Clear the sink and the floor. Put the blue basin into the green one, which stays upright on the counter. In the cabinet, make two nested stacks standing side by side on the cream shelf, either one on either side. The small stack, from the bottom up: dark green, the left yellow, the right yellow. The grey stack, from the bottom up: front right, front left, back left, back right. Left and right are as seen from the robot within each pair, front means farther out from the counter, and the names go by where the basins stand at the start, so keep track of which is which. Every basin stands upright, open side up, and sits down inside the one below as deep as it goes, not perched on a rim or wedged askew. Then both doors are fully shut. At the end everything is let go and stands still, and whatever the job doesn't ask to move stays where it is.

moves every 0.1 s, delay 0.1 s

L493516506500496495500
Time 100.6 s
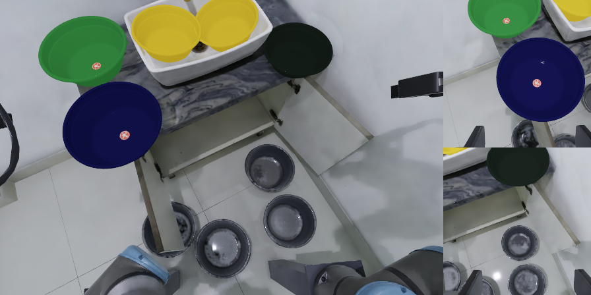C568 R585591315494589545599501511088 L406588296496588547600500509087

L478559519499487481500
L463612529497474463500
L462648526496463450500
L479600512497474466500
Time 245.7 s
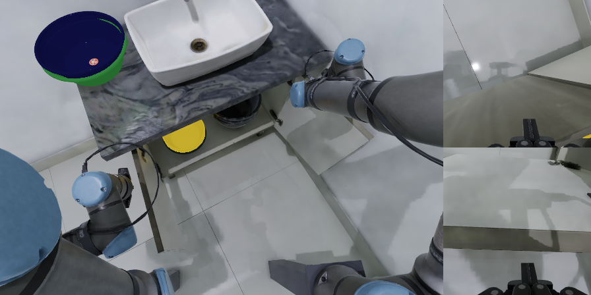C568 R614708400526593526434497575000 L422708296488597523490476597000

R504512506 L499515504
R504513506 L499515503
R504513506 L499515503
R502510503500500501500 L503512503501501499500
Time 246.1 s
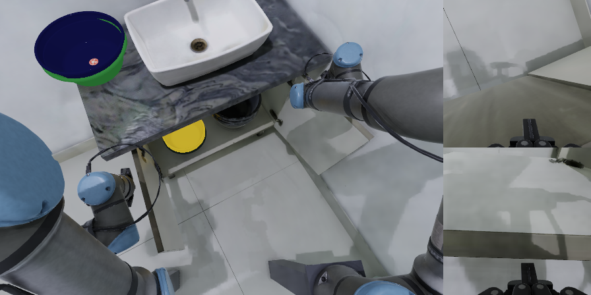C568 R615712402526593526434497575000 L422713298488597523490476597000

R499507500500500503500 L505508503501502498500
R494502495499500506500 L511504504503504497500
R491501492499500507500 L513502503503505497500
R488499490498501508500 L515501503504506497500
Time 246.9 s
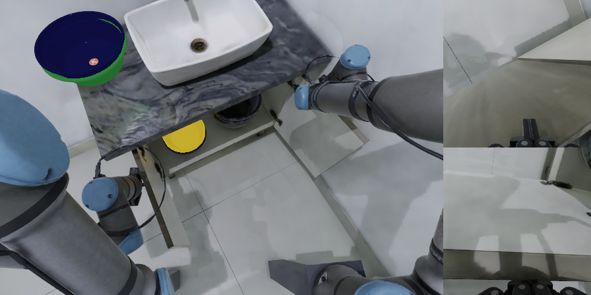C568 R611716398513596523436490576000 L429716301496595531499469595000

R487497493500503508500 L515500505504506497500
R487497493500503508500 L514500506504506498500
R487497493500503508500 L515501506505506499500
R487498493500504509500 L515501506505507499500
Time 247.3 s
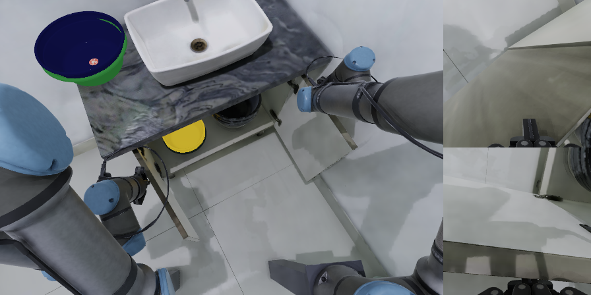C568 R605716394503597522440484578000 L434716303502593536506464593000

R487498494500504509500 L515501506505507499500
R487498495501505509500 L514501506505507500500
R486498495501505509500 L514501506505507501500
R486498495501506509500 L513501507505506501500
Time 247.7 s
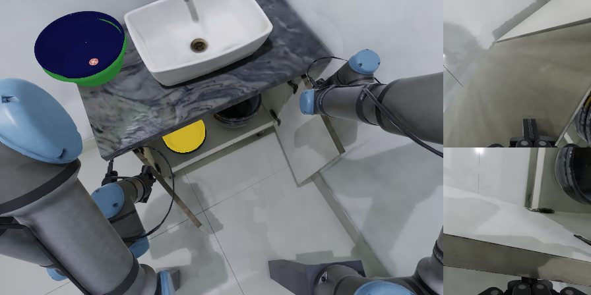C568 R601716392494597522446478581000 L439716306505591541513458590000

R486497495501507509500 L513501508505506501500
R486497495501507508500 L513501508505506502500
R486498495501508508500 L513501508505506502500
R486498496501508508500 L512501509505505503500
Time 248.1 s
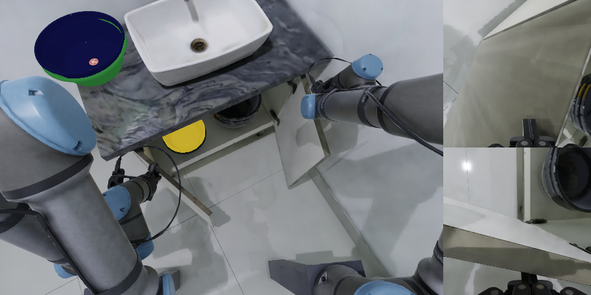C568 R596716390485596524456472585000 L443716308507588547521453586000

R485498496501509509500 L512501509505505503500
R485499496501509509500 L512501509505505503500
R485499496501509509500 L511501509504505503500
R485500496501509508500 L511501510504505504500
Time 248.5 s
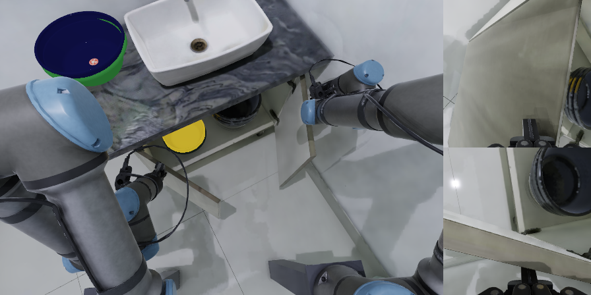C568 R590716388477593527471467590000 L448717312507585552529448580000

R484501496501509508500 L511501510504504505500
R484501497501509507500 L510502510504504505500
R484501498501510508500 L510502511504504505500
R484501498501510508500 L510501511504504506500
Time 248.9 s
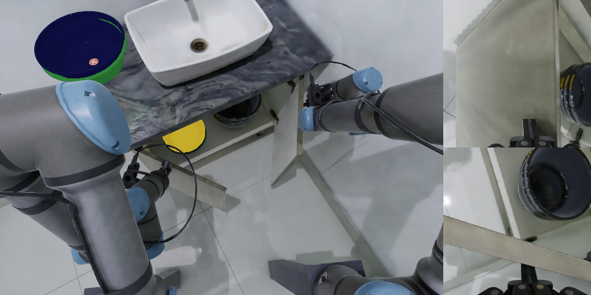C568 R585717386471590531485463592000 L452717316505582556537446576000

R484501498501510508500 L510501511504504506500
R484501498501510507500 L509501510504504507500
R484501499501510507500 L509502511504504507500
R484501499500510508500 L510502511504504507500
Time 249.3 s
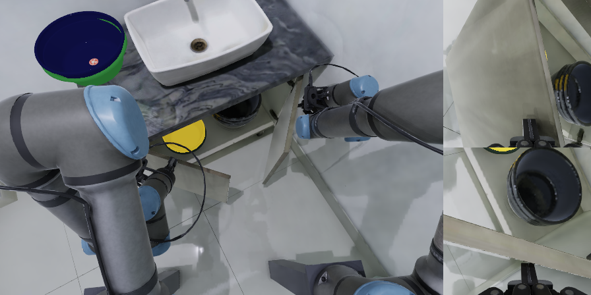C568 R580717385467587537502462592000 L455717320501580561545445571000

R484501499500510508500 L509502511503504507500
R484501500501510508500 L508501511503504508500
R484501500501510507500 L508502512503503508500
R484501501501510507500 L508502512503503508500
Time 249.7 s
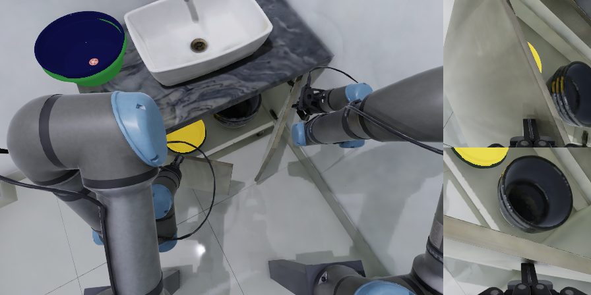C568 R574717385463583542518462591000 L459718324497577564554447566000

R484501501501511508500 L508502512503503508500
R484502501501511508500 L507502512503503509500
R485502501501510508500 L507502512502503509500
R485501502501510508500 L506502512502503509500
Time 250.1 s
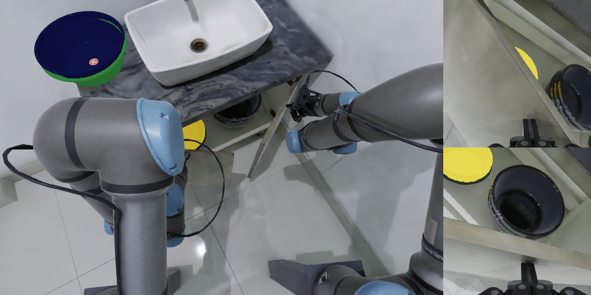C568 R569718385462579548534464587000 L461718329491573567562451562000

R485501503501510508500 L506502512502503509500
R484501503500510508500 L506502514502503509500
R484501503501510508500 L506502513502503510500
R485501503501510508500 L505502513502502510500
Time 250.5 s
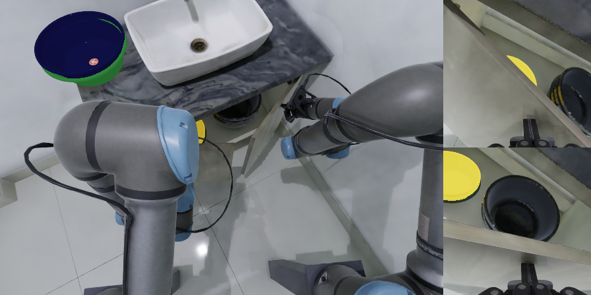C568 R563718386460574554548467581000 L463719334485570570569457558000

R485501504501510508500 L505502513502502510500
R485502504501509508500 L504502514501502509500
R485501505501509508500 L504503513501503510500
R485501505501509509500 L503503513501502510500
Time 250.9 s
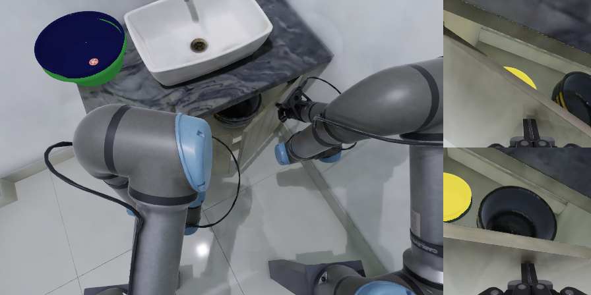C568 R558719387460570559561472574000 L465719339478566572576465555000

R485500506501509509500 L503503513501502510500
R485501506502509509500 L503502514501502510500
R486501506502509508500 L503502513501503510500
R491501505501506506500 L502502508500502506500
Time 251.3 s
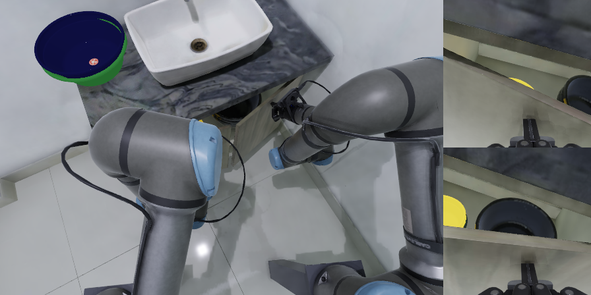C568 R553720389460564565572479566000 L466720344472562574581474552000

R492500505501505505500 L501502507500501506500
R492500505501504505500 L501502508500501506500
R491500504501505506500 L501501510501501507500
R491500504501505506500 L500502508500501506500
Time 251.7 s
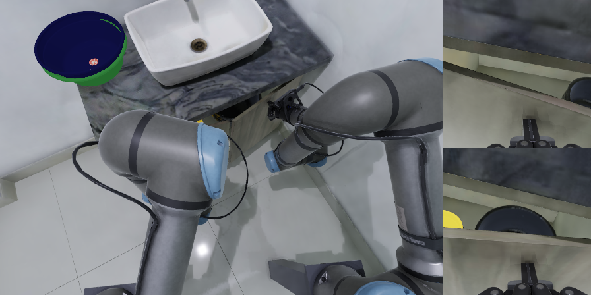C568 R550720391460561568578483561000 L467720347469559574584480551000

R492500504501505505500 L500502507500501506500
R491500505501504505500 L501502507500501506500
R493500504501503504500 L501502506500501505500
R494500504501503504500 L501502505500501504500
